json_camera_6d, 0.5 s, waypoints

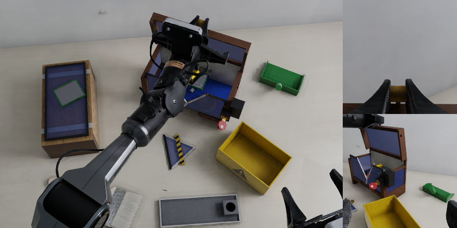R 271 138 749, -34 -79 50, 94 -31 14, 100. L 64 -197 841, 37 -80 47, 93 33 -16, 16. Camera 950, 0 -45 -89
{"right": {"position": [0.271, 0.138, 0.749], "rotation": [-0.041, -0.523, -0.851, 0.940, -0.309, 0.144], "gripper": 0.100}, "left": {"position": [0.064, -0.197, 0.841], "rotation": [0.025, -0.502, -0.865, 0.930, 0.330, -0.164], "gripper": 0.016}}

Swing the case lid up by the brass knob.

{"right": {"position": [0.271, 0.138, 0.749], "rotation": [-0.042, -0.523, -0.851, 0.940, -0.309, 0.143], "gripper": 0.100}, "left": {"position": [0.078, -0.225, 0.852], "rotation": [0.017, -0.462, -0.887, 0.927, 0.340, -0.159], "gripper": 0.011}}
